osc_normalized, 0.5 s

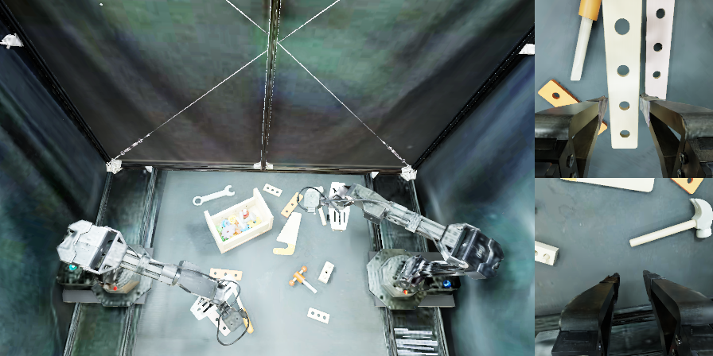R 179 -224 166, 9 11 -99, 99 -8 8, 22. L -78 143 71, 1 0 -100, -69 73 0, 29. Camera -225 26 1227, 45 -3 -89, 1 -100 4

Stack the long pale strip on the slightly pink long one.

[0.000, 0.000, 0.000, 0.000, 0.000, 0.000, 0.25, -0.175, 0.099, -0.127, 0.004, -0.002, 0.042, 1.00]
